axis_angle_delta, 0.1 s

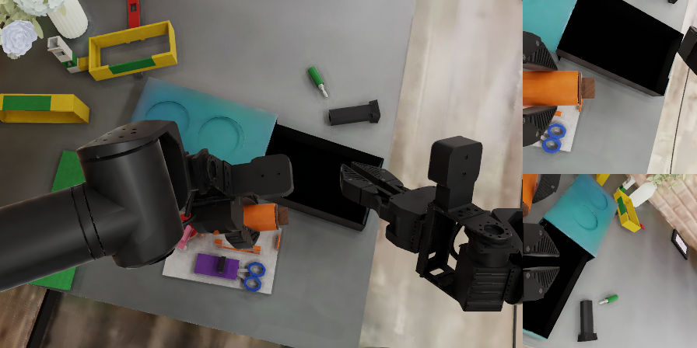R 417 -81 178, 66 38 -65, 21 -92 -32, 13. L 387 77 106, 4 -27 -96, -100 6 -5, 43. Camera 197 81 901, 31 -4 -95, -12 -99 0

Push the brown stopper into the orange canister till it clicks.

right position: -0.8 -2.6 -1.4; rotation: -0.68 -0.52 0.51 19.5; gripper: 1.2
left position: -0.7 1.5 -1.3; rotation: 0.41 0.14 -0.90 13.1; gripper: 3.0
